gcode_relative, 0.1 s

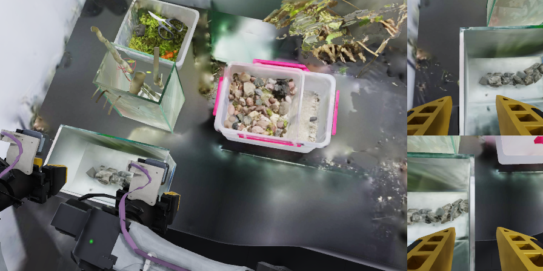R 227 129 151, 51 -21 -83, -26 -96 7, 47. L 280 360 164, 52 -18 -84, -26 -96 5, 47. Camera 148 -6 863, 27 6 -96, 1 -100 -6

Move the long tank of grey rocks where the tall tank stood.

T1 G91 G1 X3.9 Y-1.6 Z-6.9 A0.0 B0.0 C0.0 S46.5
T2 G91 G1 X3.6 Y-1.8 Z-7.2 A-0.1 B0.3 C0.2 S47.6
